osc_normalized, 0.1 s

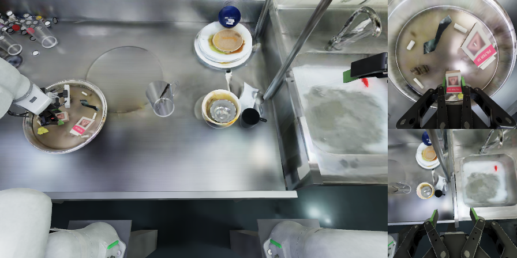R 343 -362 379, 47 1 -89, -2 -100 -2, 88. L 451 534 16, 9 3 -100, -96 -26 -9, 40. Camera 74 3 699, 43 -1 -90, -1 -100 0

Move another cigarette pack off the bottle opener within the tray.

[0.000, 0.000, 0.000, 0.000, 0.000, 0.000, -1.00, 0.001, -0.002, 0.001, 0.002, 0.003, 0.001, -0.41]
